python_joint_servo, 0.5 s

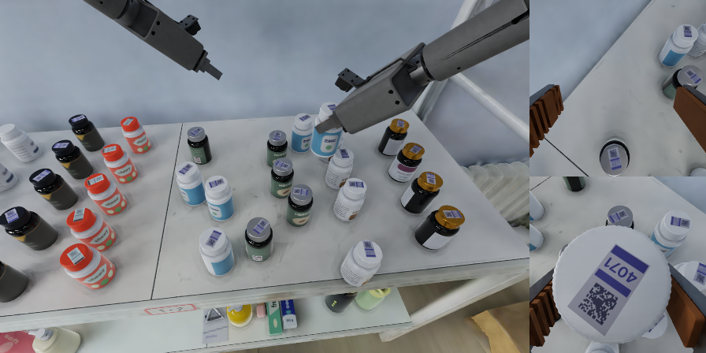R joints 38 63 -71 109 65 -6, 554 -114 186, 40 51 -77, 78 -62 0, 50. L joints -43 86 -36 -114 70 13, 674 121 224, 45 -51 -73, -75 -67 0, 66. Base. Head 0 49. Camera 185 1 453, 66 0 -75, 1 -100 0
right.servo_j([0.667, 1.104, -1.239, 1.903, 1.136, -0.102])
right.gripper.move(0.050)
left.servo_j([-0.745, 1.508, -0.623, -1.989, 1.215, 0.232])
left.gripper.move(0.066)
base.move(0.000, 0.000, 0.000)
head.move(0.000, 0.853)

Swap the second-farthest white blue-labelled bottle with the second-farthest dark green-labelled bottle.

right.servo_j([0.673, 1.205, -1.165, 1.899, 1.134, -0.079])
right.gripper.move(0.037)
head.move(0.000, 0.850)
